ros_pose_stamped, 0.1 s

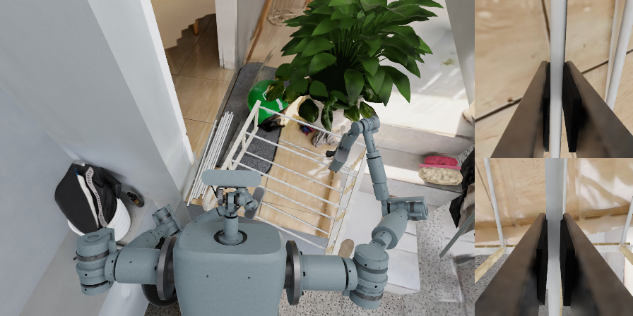R 520 -451 233, 0 1 -100, 91 -41 0, 7. L 422 -115 27, 43 -18 -88, 80 -38 47, 8. Camera -128 -29 1364, 52 2 -86, 4 -100 -1
right_pose: {position: {x: 0.5205, y: -0.4514, z: 0.2330}, orientation: {x: -0.841, y: -0.541, z: -0.004, w: 0.006}}
right_gripper: {position: 0.0072}
left_pose: {position: {x: 0.4217, y: -0.1150, z: 0.0267}, orientation: {x: 0.819, y: 0.520, z: 0.139, w: 0.199}}
left_gripper: {position: 0.0081}

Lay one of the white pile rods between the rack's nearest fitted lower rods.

right_pose: {position: {x: 0.5204, y: -0.4514, z: 0.2330}, orientation: {x: -0.841, y: -0.541, z: -0.003, w: 0.006}}
right_gripper: {position: 0.0000}
left_pose: {position: {x: 0.4216, y: -0.1144, z: 0.0245}, orientation: {x: 0.818, y: 0.522, z: 0.139, w: 0.200}}
left_gripper: {position: 0.0000}
